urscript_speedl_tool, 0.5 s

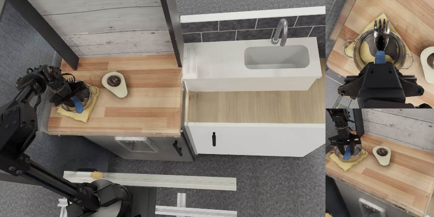R -373 654 292, 0 100 -1, 87 0 49, 22. Camera 700, -17 92 35, 98 18 0

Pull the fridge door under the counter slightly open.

speedl(in_tool([-0.002, 0.000, -0.004, 0.00, 0.02, -0.04]), a=5)
rq_move(91)
